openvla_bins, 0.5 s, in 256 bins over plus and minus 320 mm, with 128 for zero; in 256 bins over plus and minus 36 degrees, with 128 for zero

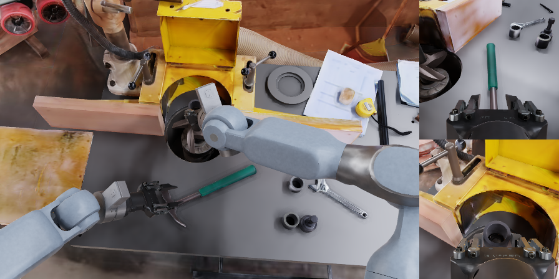R -41 -91 1035, -25 -22 94, 92 -36 16, 45. L -92 159 1006, 70 -1 71, 39 84 -38, 46. Camera 1064, 0 -41 -91

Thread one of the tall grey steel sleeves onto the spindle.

128 135 143 128 128 127 0 128 128 128 128 128 128 112
